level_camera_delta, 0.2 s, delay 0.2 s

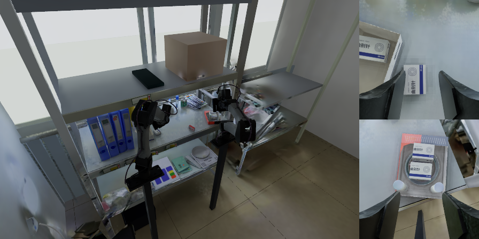R 294 763 1207, -16 54 83, 98 1 18, 62. L -166 828 1093, -48 55 69, 78 -11 62, 48. Camera 901, 0 58 82, 100 0 0

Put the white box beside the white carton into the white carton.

R500500500500500500501 L494503495498497502499
